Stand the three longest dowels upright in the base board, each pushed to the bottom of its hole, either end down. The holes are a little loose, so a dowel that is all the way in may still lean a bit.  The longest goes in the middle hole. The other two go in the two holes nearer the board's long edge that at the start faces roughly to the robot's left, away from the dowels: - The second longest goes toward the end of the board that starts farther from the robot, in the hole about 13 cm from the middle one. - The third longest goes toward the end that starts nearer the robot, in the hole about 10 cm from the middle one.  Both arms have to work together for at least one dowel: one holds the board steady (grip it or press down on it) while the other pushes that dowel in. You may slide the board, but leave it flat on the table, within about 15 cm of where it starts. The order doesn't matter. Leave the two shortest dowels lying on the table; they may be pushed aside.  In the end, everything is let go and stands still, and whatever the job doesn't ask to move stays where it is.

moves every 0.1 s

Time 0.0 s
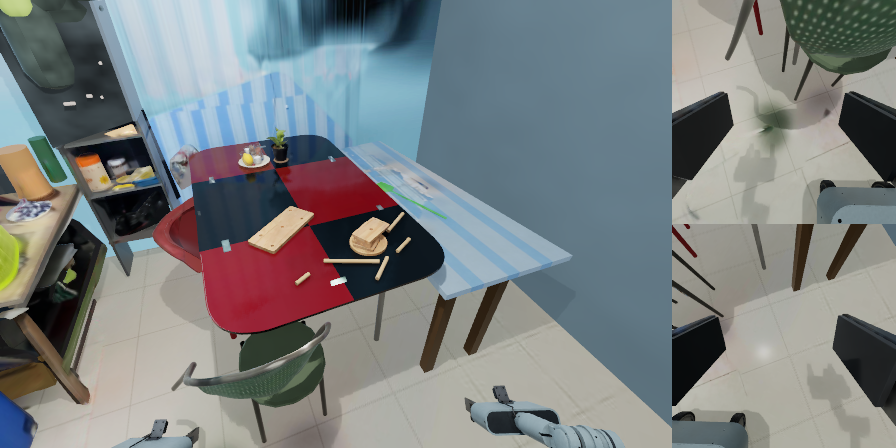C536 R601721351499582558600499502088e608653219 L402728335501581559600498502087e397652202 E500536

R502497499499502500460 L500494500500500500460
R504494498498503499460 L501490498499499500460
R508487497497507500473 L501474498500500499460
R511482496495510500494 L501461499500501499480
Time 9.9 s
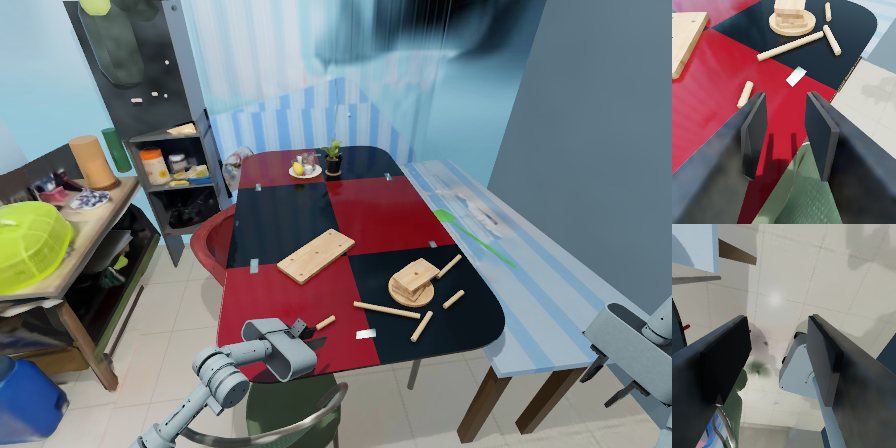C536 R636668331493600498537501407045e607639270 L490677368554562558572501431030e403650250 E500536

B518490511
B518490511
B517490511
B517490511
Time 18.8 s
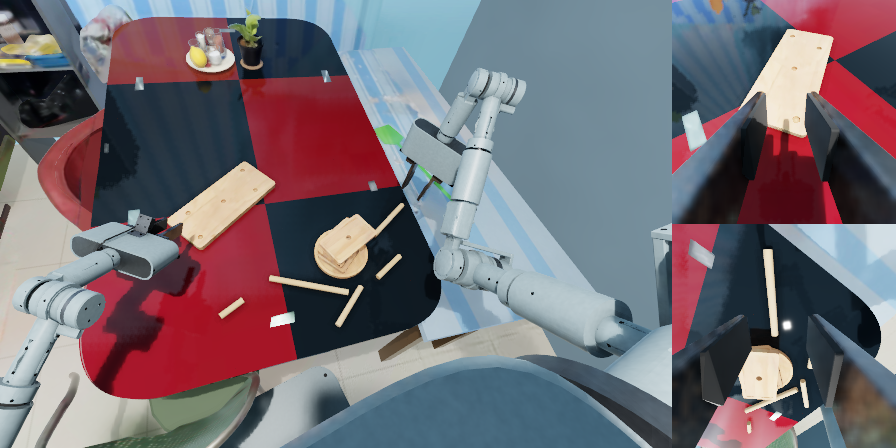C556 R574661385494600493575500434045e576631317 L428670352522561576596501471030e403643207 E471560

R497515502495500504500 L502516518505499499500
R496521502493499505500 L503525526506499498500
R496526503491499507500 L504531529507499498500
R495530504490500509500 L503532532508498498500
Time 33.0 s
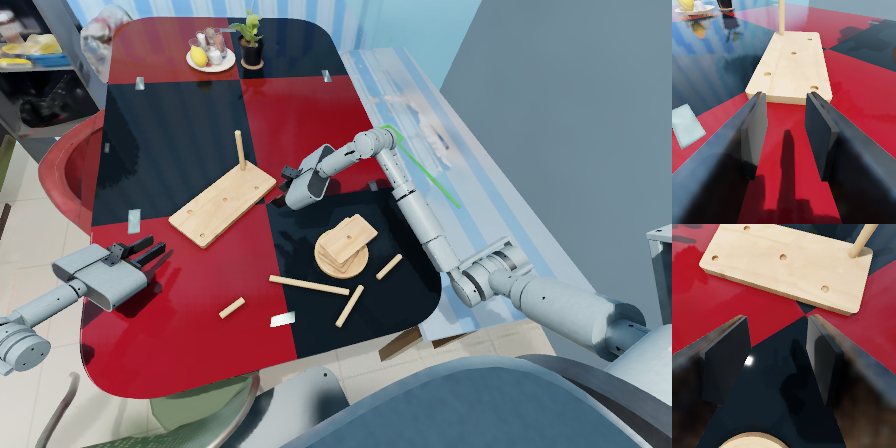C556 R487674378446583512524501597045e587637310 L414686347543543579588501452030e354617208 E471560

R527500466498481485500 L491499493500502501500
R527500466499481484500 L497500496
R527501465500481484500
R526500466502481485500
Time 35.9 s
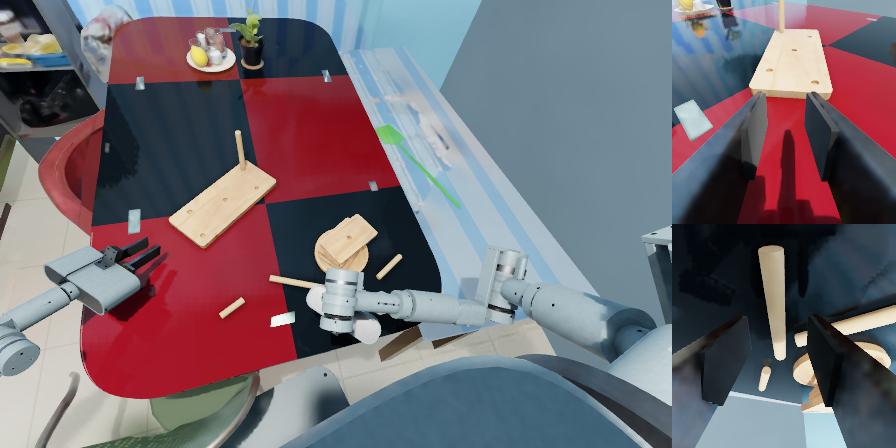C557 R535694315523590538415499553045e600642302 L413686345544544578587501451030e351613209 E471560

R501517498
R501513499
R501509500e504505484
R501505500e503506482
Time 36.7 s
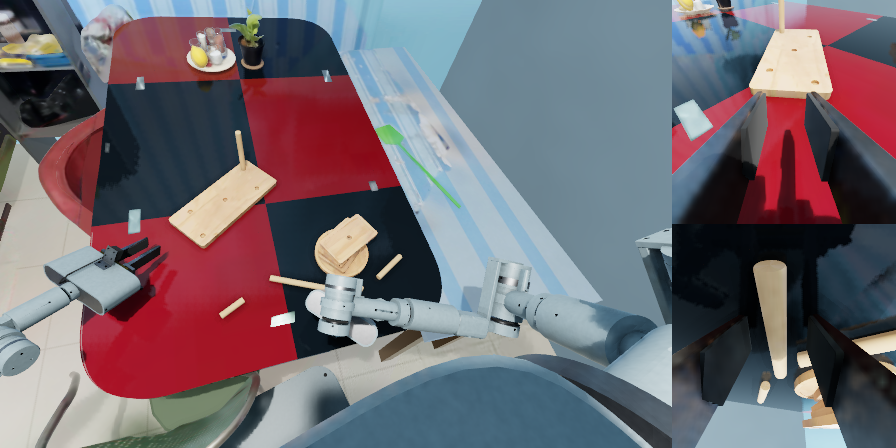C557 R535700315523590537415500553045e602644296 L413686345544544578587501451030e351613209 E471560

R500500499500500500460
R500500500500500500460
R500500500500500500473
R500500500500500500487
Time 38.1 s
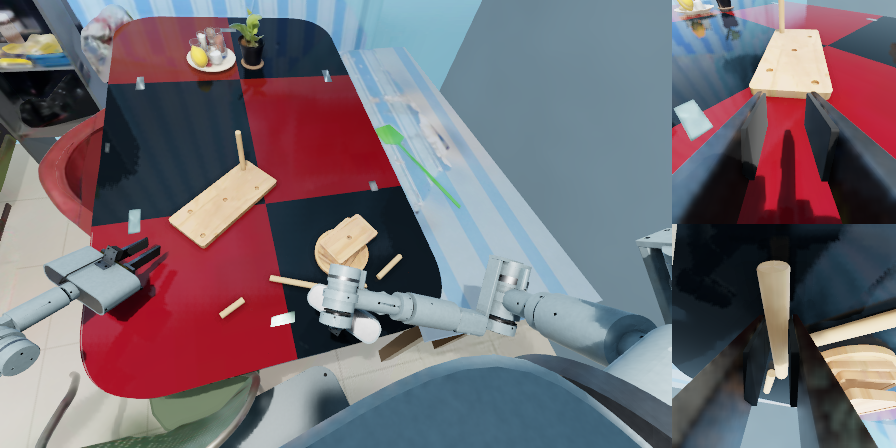C557 R536692314524591533417501556014e599644297 L413686345544544578587501451030e351613209 E471560

R491455503492511507490
R484451506490515508490e470500503
R471459513490516510490e461498504
R461467517490516511490
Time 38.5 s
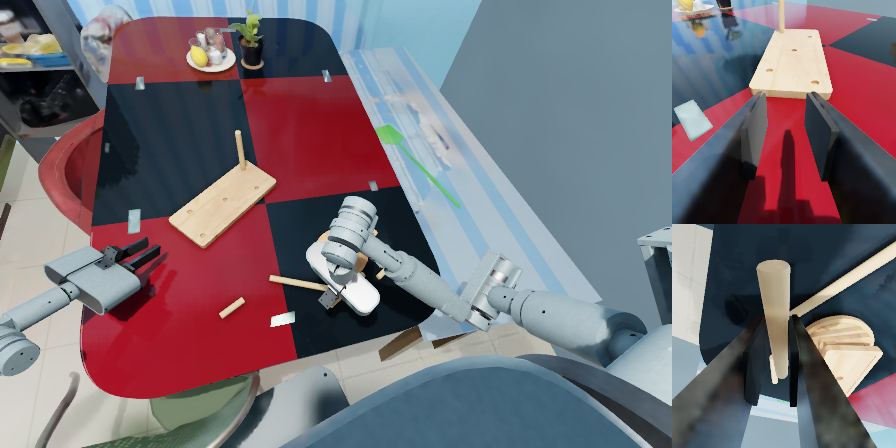C557 R529675317518597518428500570014e590643299 L413686345544544578587501451030e351613209 E471560

R456477520491516511490
R452485523491517511490
R452489523492516511490
R452489523493516512490
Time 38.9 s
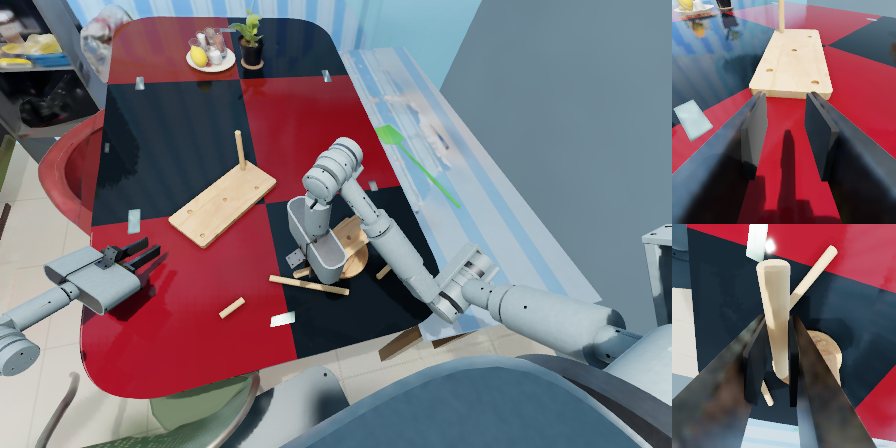C557 R507667328502600501451500587014e571639302 L413686345544544578587501451030e351613209 E471560

R452489523493516513490
R453489523494516513490
R453489523495516513490
R452489524495516513490
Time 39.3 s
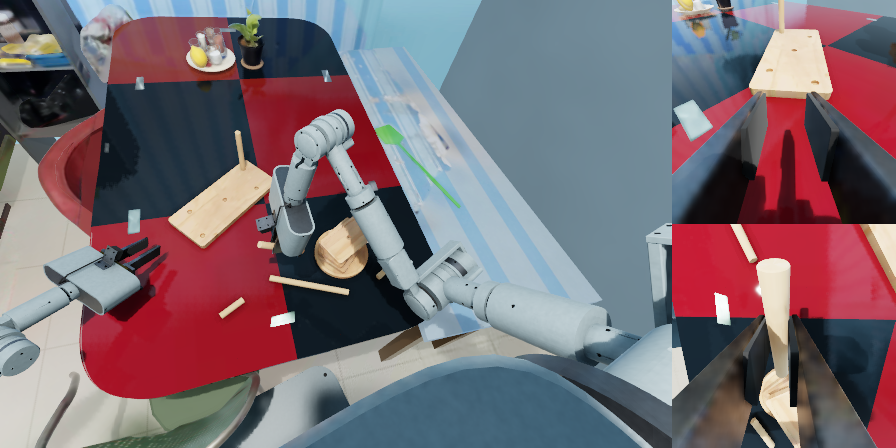C557 R487663339481598495473500596014e560636302 L413686345544544578587501451030e351613209 E471560

R454489523496515513490
R453489523497515513490
R453490523498516513490
R453490523499516514490
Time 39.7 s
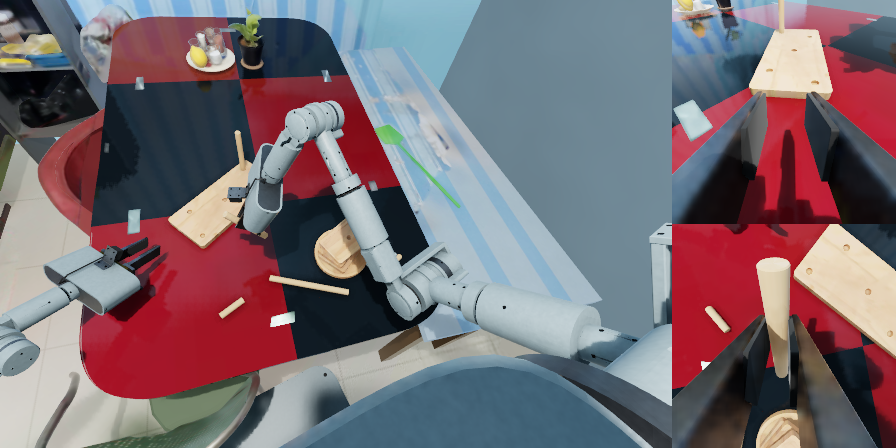C556 R466658350460592499498500600014e551632300 L413686345544544578587501451030e351613209 E471560

R454493523500515514490
R453495524500516514490
R454499524501516513490
R454502525502515513490e495499496
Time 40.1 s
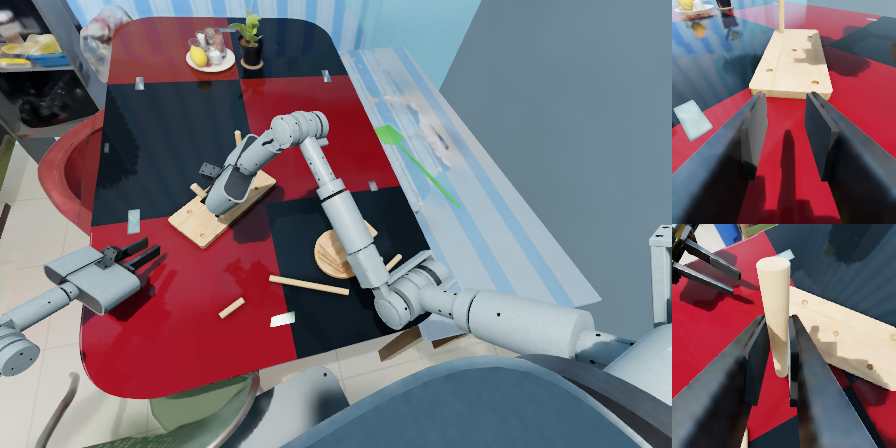C556 R448655361445583512519499598014e545631296 L413686345544544578587501451030e351613209 E471560

R454506525503515513490e498500497
R456509527504516513490
R457512526504515513490
R457514524505515512490
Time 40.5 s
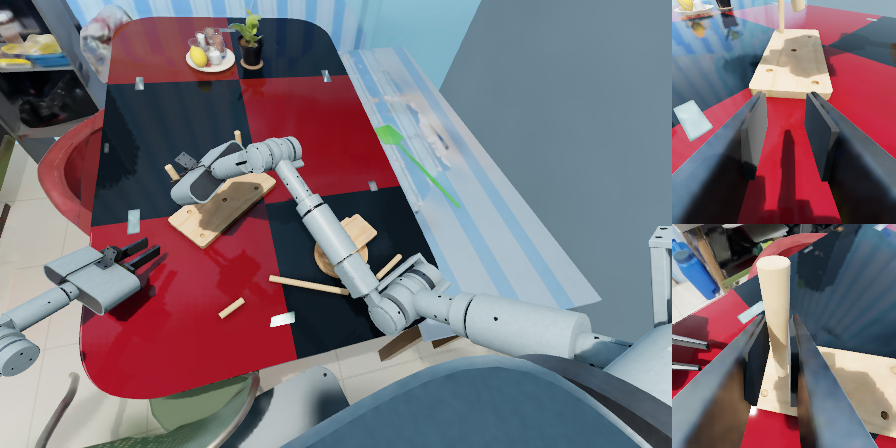C556 R428658374434568531542499591014e542630293 L413686345544544578587501451030e351613209 E471560

R463520521504513509490e492495502
R469523518504510508490e494493509
R488526512503505504490
R503528500
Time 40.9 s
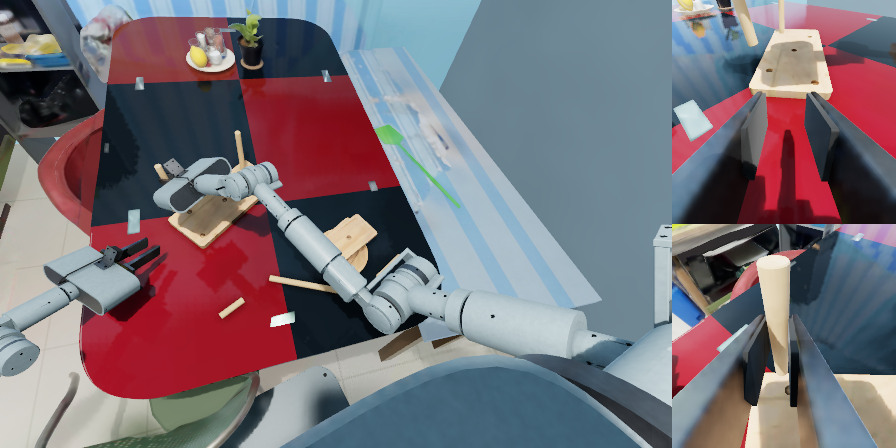C556 R416668381433559545556501583014e540629294 L413686345544544578587501451030e351613209 E471560

R506519499
R504512500
R501505500e505502506
Re504501506
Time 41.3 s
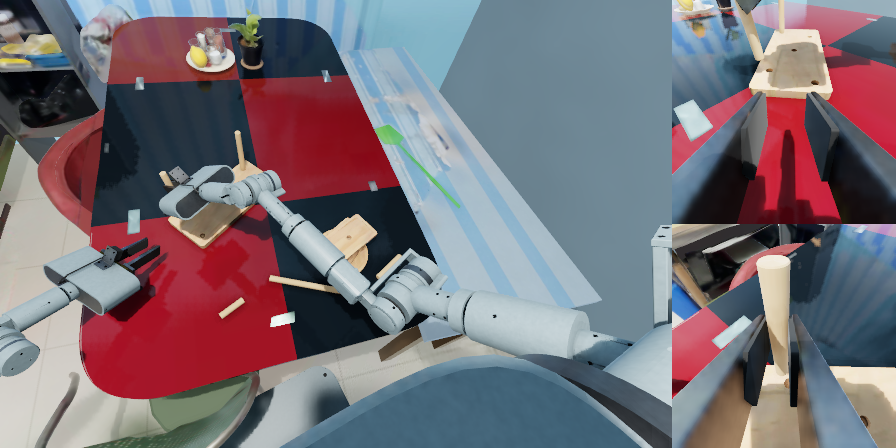C556 R418673381432559545555501583014e542630294 L413686345544544578587501451030e351613209 E471560

hold
hold
hold
R504503499
R507507499
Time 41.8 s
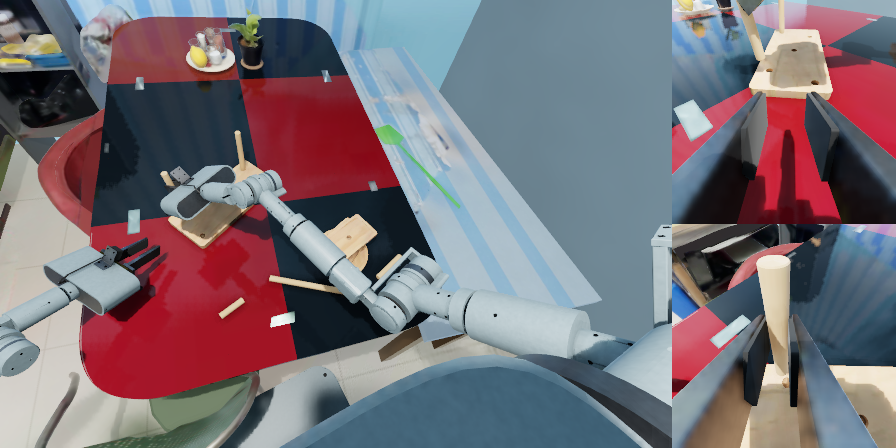C556 R418673381433559545556501583014e543630294 L413686345544544578587501451030e351613209 E471560

R509509499
R509508499
R506508499
R503508499e507502506
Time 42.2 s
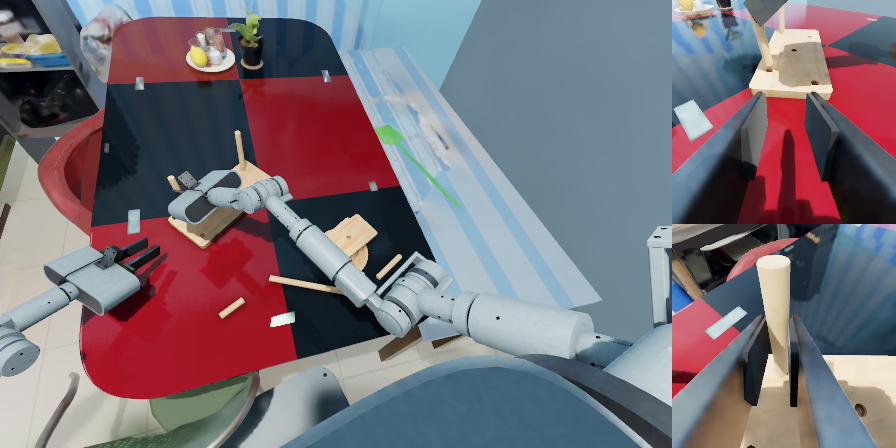C556 R422677380432559545556501583014e546632294 L413686345544544578587501451030e351613209 E471560

R501507500e506501508
R502506501
R501505500
R500505500
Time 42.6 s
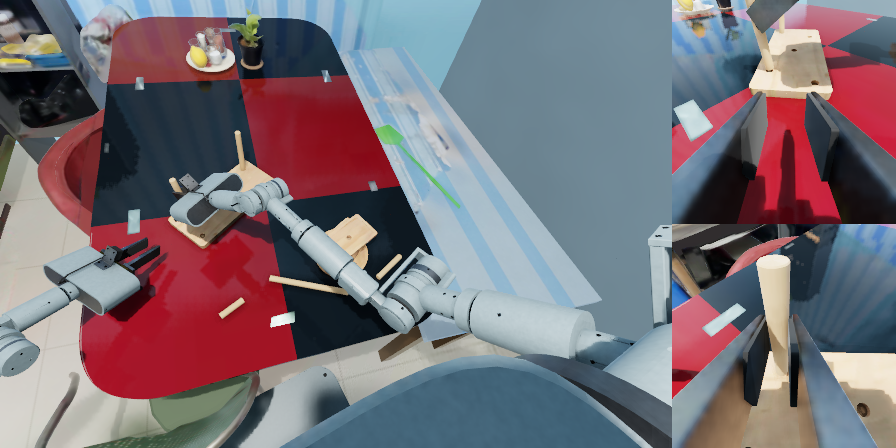C556 R422679380432558545556501583014e547633295 L413686345544544578587501451030e351613209 E471560

R500505500
R499506500
R500506500
R500505500501500501490
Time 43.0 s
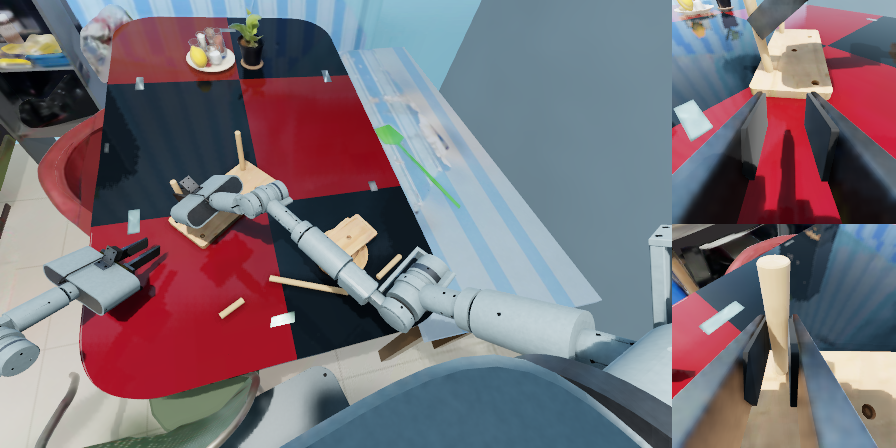C556 R422681381432558545556501583014e548633295 L413686345544544578587501451030e351613209 E471560

R502503499503500504490e511506501
R504504497503500505490e517509500
R506505497504500505490
R506504497505500506490
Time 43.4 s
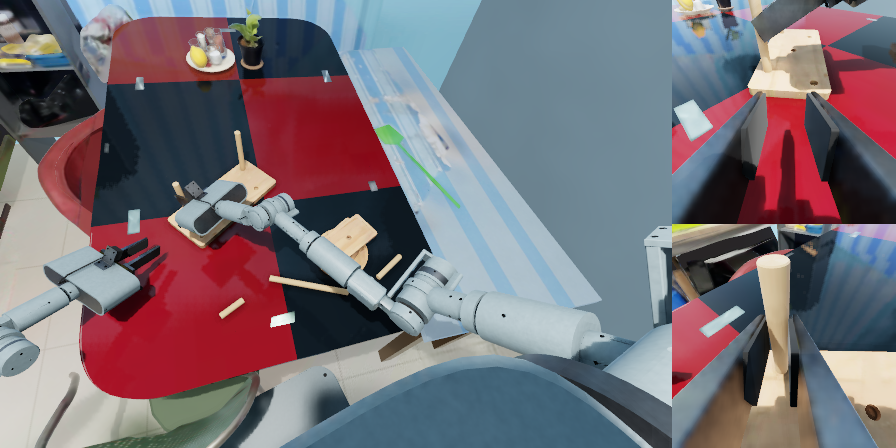C556 R423682380428549548556501583014e553636295 L413686345544544578587501451030e351613209 E471560

R505504497503500505490
R504506497502500503490
R502503499
R502502499
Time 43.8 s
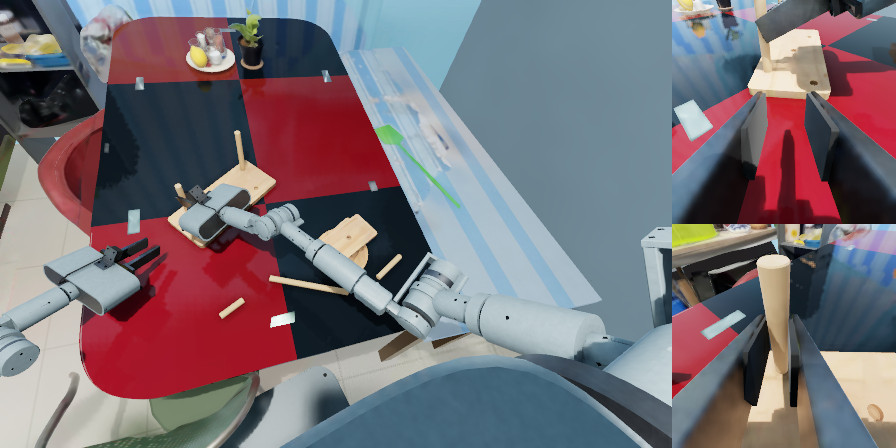C556 R423682379425544550556500583014e556638294 L413686345544544578587501451030e351613209 E471560

R501502500
hold
hold
R501502499
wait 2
R500500499499500500531
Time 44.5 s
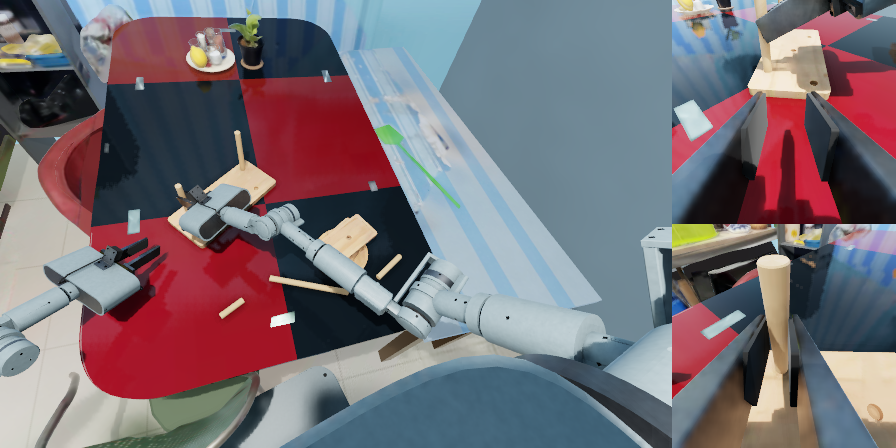C556 R424682379425544550556501583019e556638294 L413686345544544578587501451030e351613209 E471560

R501499500499500500531
R501499500500500499522
R500498500
R505497496
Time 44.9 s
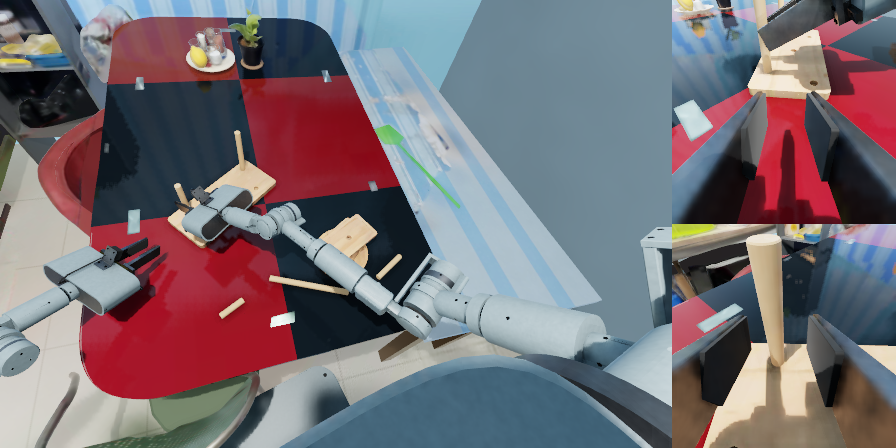C556 R425683379426546549556500583045e558638293 L413686345544544578587501451030e351613209 E471560

R511497493
R523494485
R534490478499499499500
R538488476494497490500
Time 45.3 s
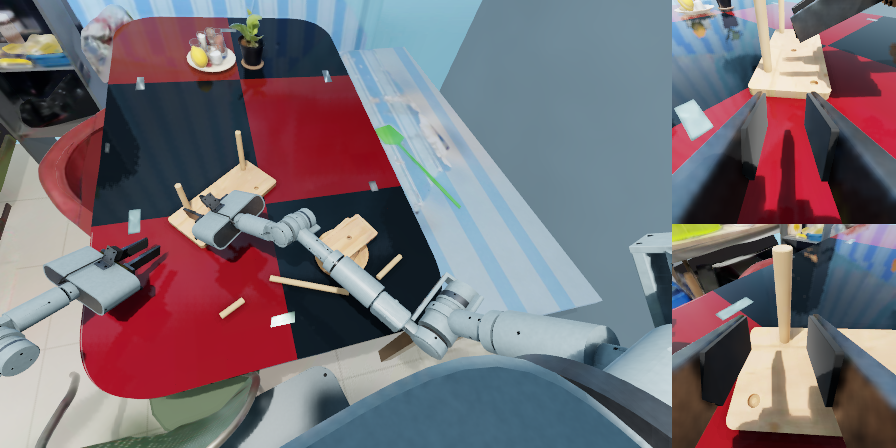C556 R436680371427551546554500584045e565642287 L413686345544544578587501451030e351613209 E471560

R540485476489495483500
R539484479489494482500
R541491479490493481500
R542494480490494480500
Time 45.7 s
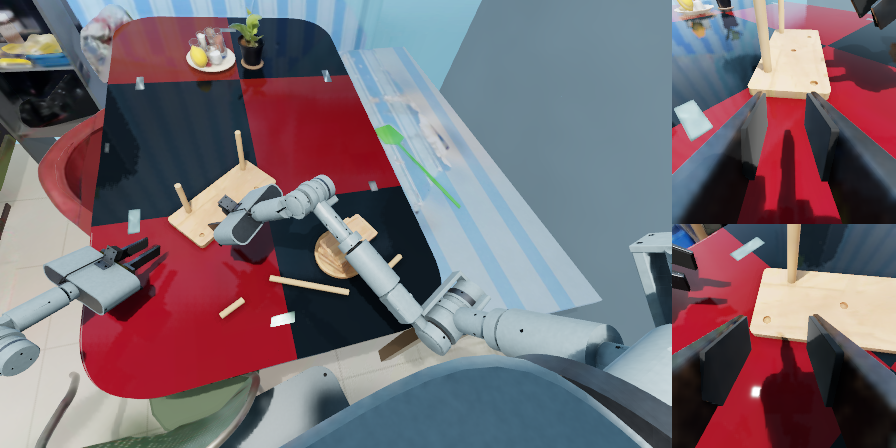C556 R453677359443577528546501589045e567642289 L413686345544544578587501451030e351613209 E471560

R541495480491494480500
R540496480492493480500
R541498480492493479500
R541499480492493479500
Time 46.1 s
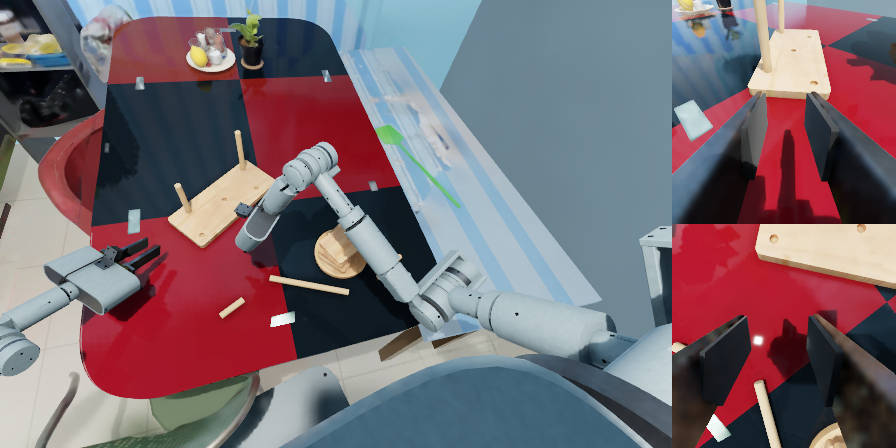C557 R472676349468594511537501593045e564639298 L413686345544544578587501451030e351613209 E471560

R541499479493493479500
R541499479493494478500
R541499479494493478500
R541499480495493478500
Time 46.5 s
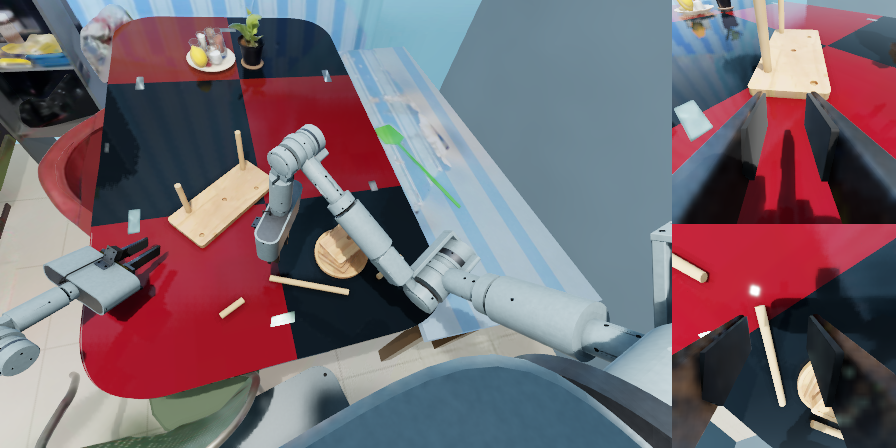C557 R491675340501600500527500596045e561635305 L413686345544544578587501451030e351613209 E471560

R542499479495493478500
R541503479495493478500
R540506479495493477500
R527515486497494481500e490500493
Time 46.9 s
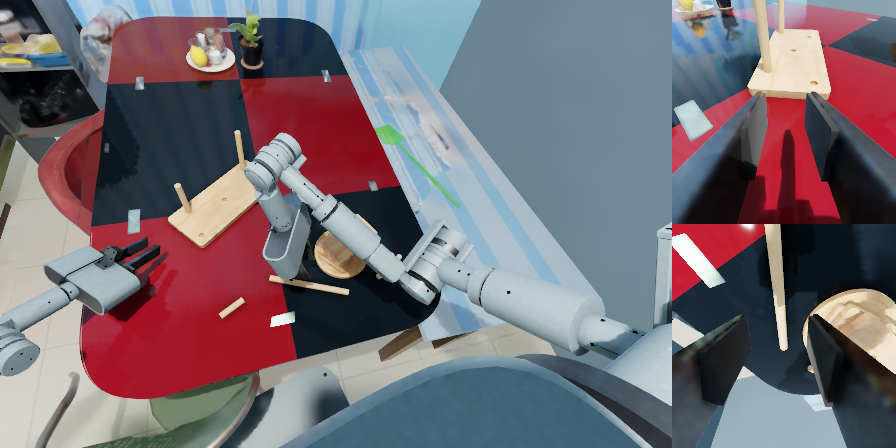C557 R508677331534594494518500598045e558633308 L413686345544544578587501451030e351613209 E471560

R514524494498496486500e488500489
R505521495498498492500
R501514498499499497500
R500507499
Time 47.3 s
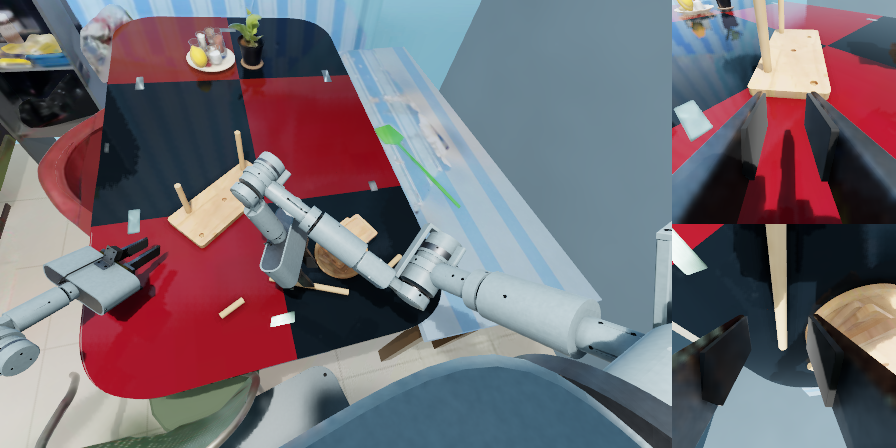C556 R510685330543590493515500599045e555633305 L413686345544544578587501451030e351613209 E471560

hold
hold
hold
R500504500
R500507500
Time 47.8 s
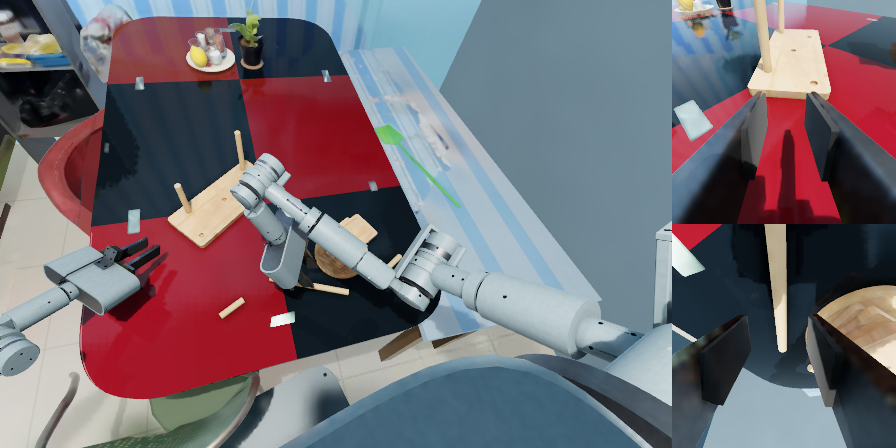C556 R510685330543590493515500599045e555633305 L413686345544544578587501451030e351613209 E471560

R501514499
R500521499
R501523499
R501522499501499499500
